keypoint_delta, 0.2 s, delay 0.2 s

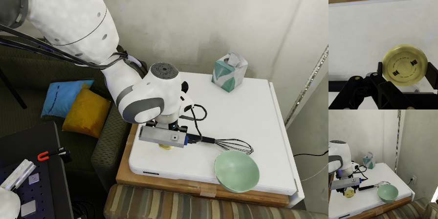R 10 674 450, 2 100 5, -97 1 23, 66. Camera 739, 0 74 67, 100 0 0

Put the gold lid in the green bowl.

R499496497458502510535500492
